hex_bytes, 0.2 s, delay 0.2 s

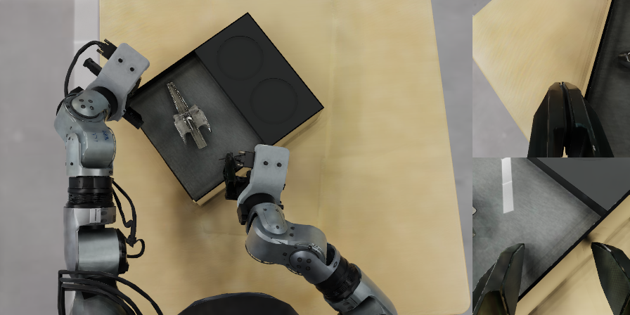R 16 795 144, -17 65 74, 94 32 -8, 52. L -166 780 279, 29 75 60, 78 17 -60, 0. Camera 859, 0 98 19, 100 0 0

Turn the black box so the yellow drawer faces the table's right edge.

80A82F7F88027F67D684C7D884B7D37DD81881EFFF
